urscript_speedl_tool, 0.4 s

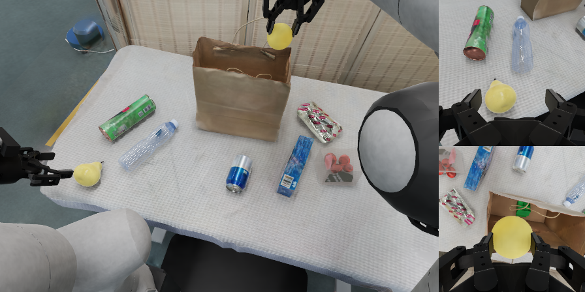R 155 414 609, -11 99 0, -99 -11 0, 47. L -412 646 360, 49 73 47, 77 -11 -63, 85. Camera 811, 1 84 54, 100 -1 0

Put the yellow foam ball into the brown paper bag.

speedl(in_tool([-0.044, 0.038, 0.034, 0.05, -0.10, 0.31]), a=5) # right
rq_move(230) # right
speedl(in_tool([-0.085, -0.022, -0.006, 0.16, 0.05, -0.39]), a=5) # left
rq_move(0) # left
